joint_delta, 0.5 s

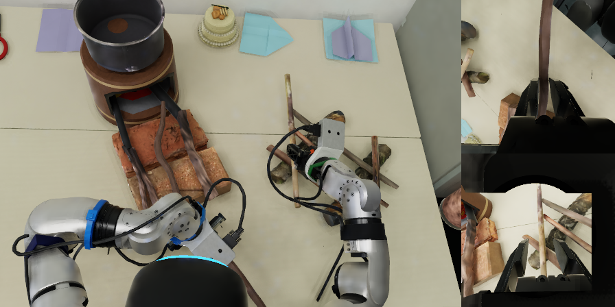R joints -51 -49 16 23 82 55 -15, 415 -188 90, 71 27 -65, 7 -95 -32, 42. L joints -73 39 -67 -34 -1 49 -67, 203 -18 82, 0 -38 -93, -70 66 -27, 16. Camera 6 -10 847, 45 -4 -89, 6 -100 7

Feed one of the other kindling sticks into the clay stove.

R421580586693377414633501 L496578536851475078432484
